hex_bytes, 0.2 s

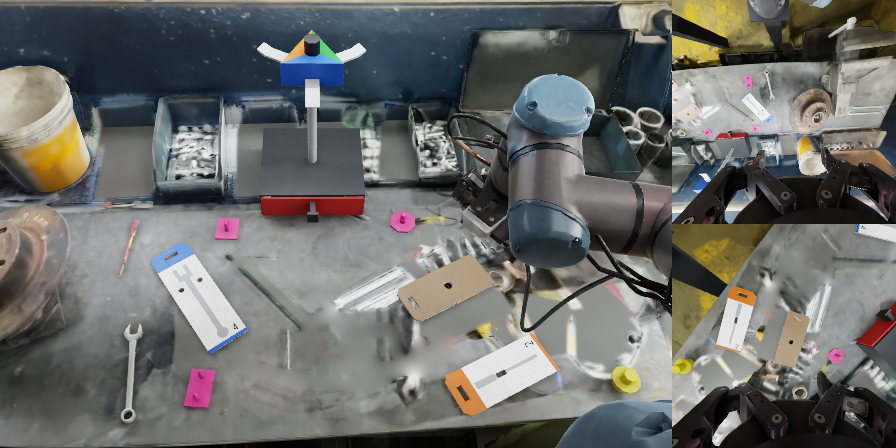R 257 698 492, 5 99 14, -69 -7 72, 87. L -375 432 357, -1 89 45, -100 0 -1, 88. Camera 847, 3 81 59, 100 -3 0

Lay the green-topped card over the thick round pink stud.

91B85694E8627E98F7008800800800800800800000
